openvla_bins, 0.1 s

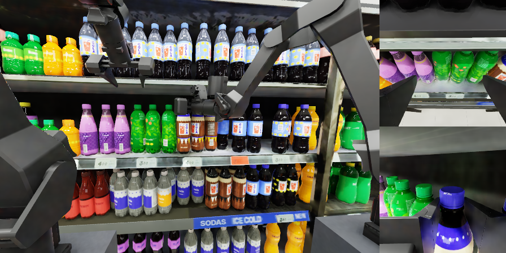R -25 -87 580, -64 -14 75, 76 -7 64, 26. L -211 -148 456, -8 55 83, 100 0 9, 86. Camera 194, 1 -99 -11

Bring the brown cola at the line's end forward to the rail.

127 131 128 126 128 128 43 128 128 128 128 128 128 255
